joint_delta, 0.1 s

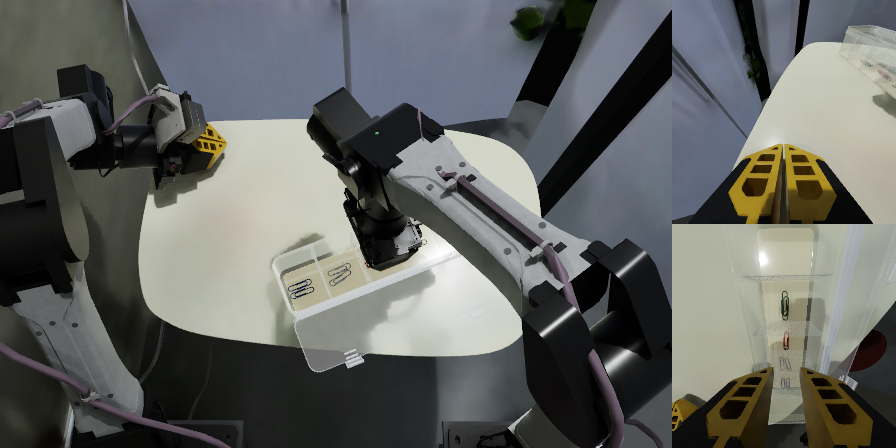R joints 36 101 76 -68 0 104, 248 -46 84, -3 -2 -100, -93 -37 4, 25. L joints 14 127 75 -37 65 87, 408 175 22, 23 -87 -43, -97 -26 1, 0. Camera 1 -2 853, 33 1 -94, 0 -100 -1

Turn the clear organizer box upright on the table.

R485558601475503477511
